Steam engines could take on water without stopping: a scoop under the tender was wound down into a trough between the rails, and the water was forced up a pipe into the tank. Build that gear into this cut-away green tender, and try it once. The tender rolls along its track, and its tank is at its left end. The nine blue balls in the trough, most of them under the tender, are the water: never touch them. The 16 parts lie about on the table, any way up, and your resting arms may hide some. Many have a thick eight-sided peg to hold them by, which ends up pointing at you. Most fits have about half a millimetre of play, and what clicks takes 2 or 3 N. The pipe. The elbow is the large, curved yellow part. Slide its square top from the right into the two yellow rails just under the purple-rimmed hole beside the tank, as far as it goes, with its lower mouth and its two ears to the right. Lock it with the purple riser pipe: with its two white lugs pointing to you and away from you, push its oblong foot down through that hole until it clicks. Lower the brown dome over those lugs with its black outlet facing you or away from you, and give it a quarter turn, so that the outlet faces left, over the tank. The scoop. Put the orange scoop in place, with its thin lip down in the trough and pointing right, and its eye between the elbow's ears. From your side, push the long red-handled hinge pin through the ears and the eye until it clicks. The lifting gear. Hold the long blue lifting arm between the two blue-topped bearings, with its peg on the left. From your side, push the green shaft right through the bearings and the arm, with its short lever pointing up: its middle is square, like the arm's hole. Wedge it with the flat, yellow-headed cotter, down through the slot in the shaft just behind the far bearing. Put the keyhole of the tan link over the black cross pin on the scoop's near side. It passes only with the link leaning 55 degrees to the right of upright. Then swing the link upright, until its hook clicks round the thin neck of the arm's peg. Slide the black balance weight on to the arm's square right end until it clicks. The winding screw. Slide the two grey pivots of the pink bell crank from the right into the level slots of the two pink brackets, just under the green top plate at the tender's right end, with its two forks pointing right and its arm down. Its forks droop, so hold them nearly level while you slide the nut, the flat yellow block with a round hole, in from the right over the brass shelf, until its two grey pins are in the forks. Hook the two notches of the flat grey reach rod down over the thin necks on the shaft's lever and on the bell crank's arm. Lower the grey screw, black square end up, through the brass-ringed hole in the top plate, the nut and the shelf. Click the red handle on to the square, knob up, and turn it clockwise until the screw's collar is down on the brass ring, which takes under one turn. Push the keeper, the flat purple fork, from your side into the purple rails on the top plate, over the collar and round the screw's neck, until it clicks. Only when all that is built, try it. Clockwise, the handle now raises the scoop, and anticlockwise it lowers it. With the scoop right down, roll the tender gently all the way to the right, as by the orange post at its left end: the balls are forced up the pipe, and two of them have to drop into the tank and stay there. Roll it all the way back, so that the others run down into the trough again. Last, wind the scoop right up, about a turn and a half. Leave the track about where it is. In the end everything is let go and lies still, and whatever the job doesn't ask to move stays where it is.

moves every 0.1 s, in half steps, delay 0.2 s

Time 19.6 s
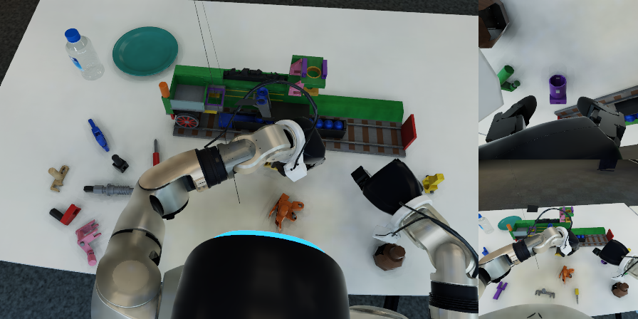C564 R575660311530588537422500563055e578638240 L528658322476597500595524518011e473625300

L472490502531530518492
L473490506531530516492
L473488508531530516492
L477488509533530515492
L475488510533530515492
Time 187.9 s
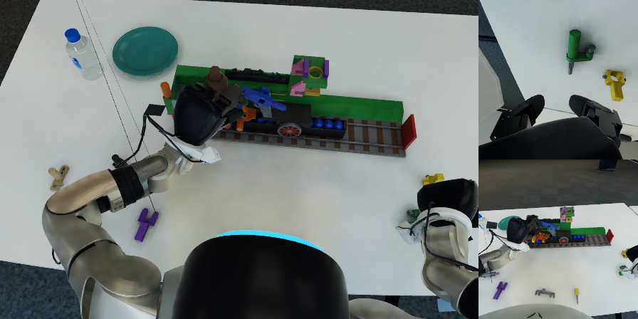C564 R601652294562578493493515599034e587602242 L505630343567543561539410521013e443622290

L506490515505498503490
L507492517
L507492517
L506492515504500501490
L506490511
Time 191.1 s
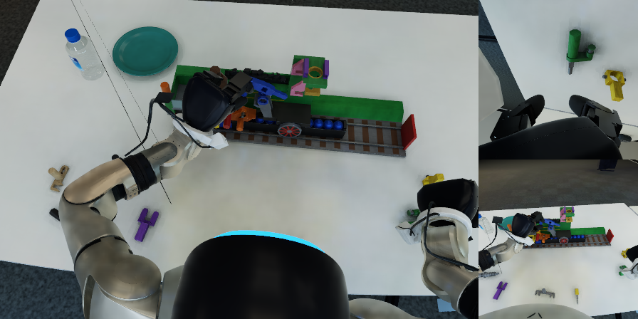C564 R601652294562578493493515599034e587602242 L507632350563546563543412520013e448623294

L500510502
L500510500
L498510498502500502490
L500512498
L500512498
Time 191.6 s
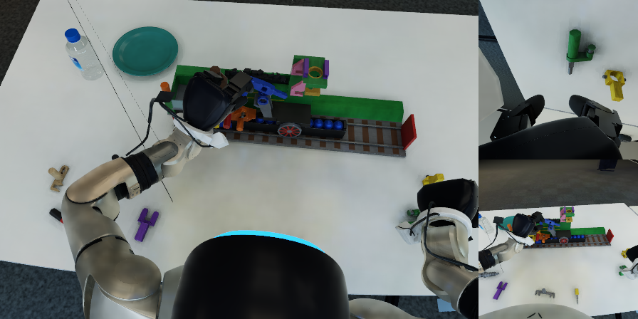C564 R601652294562578493493515599034e587602242 L507632351563545564543412519013e449623294

L498512498
L496512501
L498510500
L496510501
L498508498
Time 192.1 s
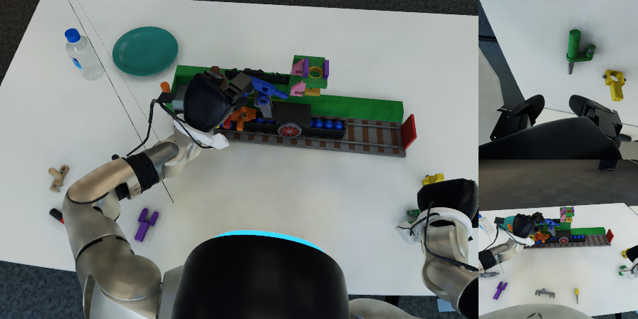C564 R601652294562578493493515599034e587602242 L507633351563544564544412518013e449623294

L498508498
L498506500
L498504500
hold
hold
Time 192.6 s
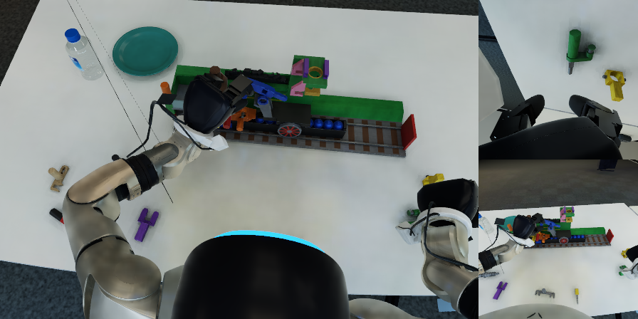C564 R601652294562578493493515599034e587602242 L507634350563545563544412519013e449624294

L498504500504498499490
L498506498506500499490
L498508498508500499490
L497508496508500499490
L497510496510498501490
L497510496510498501490
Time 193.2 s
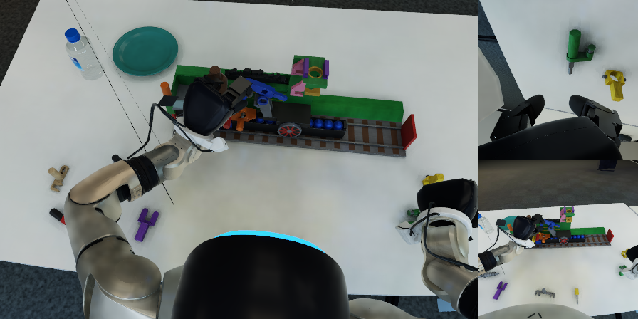C564 R601652294562578493493515599034e587602242 L507634350563542565543411516013e449624293

L498510498510498501490
L498510498508498501490
L498512498508500501490
L500512498508500501490
L500514498506500501490
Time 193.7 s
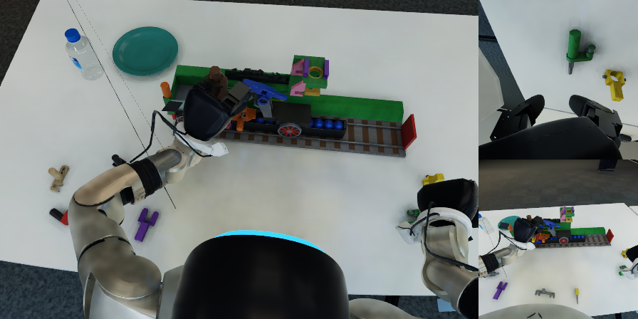C564 R601652294562578493493515599034e587602242 L506636349563536569542410509013e450626293

L500514498506500501490
L500514498506500501490
L500514498506500501490
L500516498506500501490
L499514496506500501490
